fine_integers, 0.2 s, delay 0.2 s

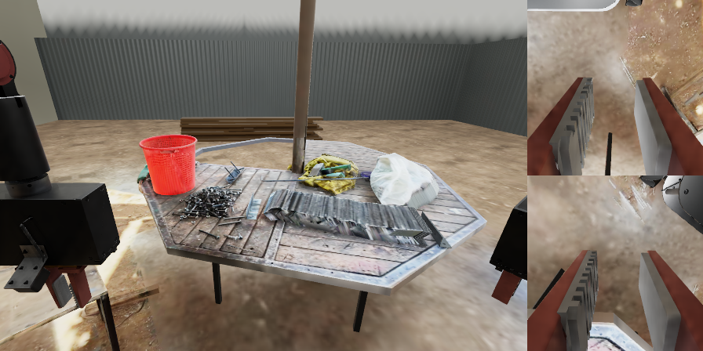R 393 -382 140, 1 1 -100, -57 82 0, 20. L 351 257 170, 0 -1 -100, 0 100 -1, 20. Base. Head 0 23. Camera 95 0 451, 93 0 -37, 0 -100 1
39298,-38196,14017,-9306,29915,58,1973,35055,25709,17016,27,31400,-192,1957,0,0,0,1,3953

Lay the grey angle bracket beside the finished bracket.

39293,-38189,14016,-9311,29913,60,1798,35065,25702,17017,34,31394,-195,1958,1790,721,-84,0,3949
